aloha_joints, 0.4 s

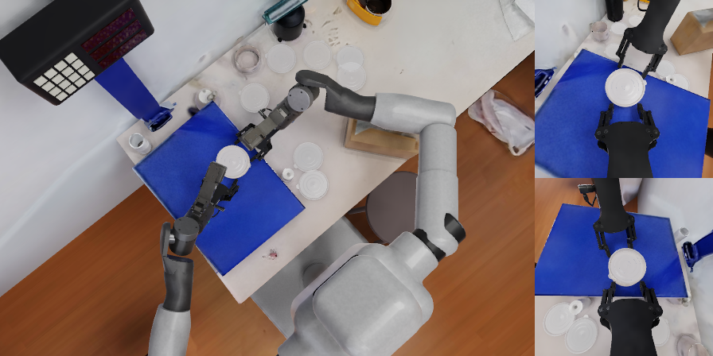R joints 64 47 -70 -88 29 20 57, 461 -71 133, 9 69 -72, 99 2 14, 56. L joints -49 45 57 -106 -46 51 -28, 441 26 125, 26 -64 -72, -92 -39 1, 55. Camera 237 57 1544, 9 -8 -99, -66 -75 0
[-0.864, 0.789, 1.003, -1.844, -0.795, 0.888, -0.480, 0.76, 1.118, 0.823, -1.221, -1.536, 0.510, 0.350, 1.002, 0.78]

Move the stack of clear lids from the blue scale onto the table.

[-0.898, 0.787, 0.996, -1.858, -0.828, 0.901, -0.477, 0.76, 1.137, 0.822, -1.209, -1.555, 0.530, 0.362, 1.030, 0.76]
